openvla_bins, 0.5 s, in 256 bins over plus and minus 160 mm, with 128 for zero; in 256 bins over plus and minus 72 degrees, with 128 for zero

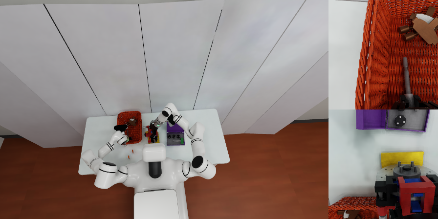R -99 172 1332, -38 51 77, 16 86 -49, 54. L -303 248 1462, -5 18 98, 99 -13 8, 17. Camera 1420, 0 -50 -87

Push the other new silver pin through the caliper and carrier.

128 128 128 128 128 128 55 136 104 88 124 145 159 0
